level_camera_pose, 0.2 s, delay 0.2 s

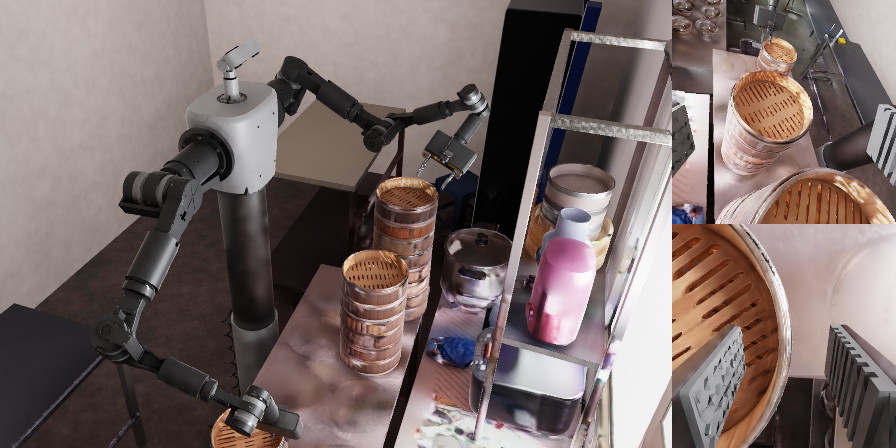R -149 1370 998, 11 94 31, 95 -1 -31, 37. L 295 914 1586, -59 54 -60, -80 -35 48, 80. Camera 1540, 0 56 83, 100 0 0
R463842500511594531595499469037 L574728647441554440420465548080

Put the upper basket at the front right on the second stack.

R463855501511594532595500468035
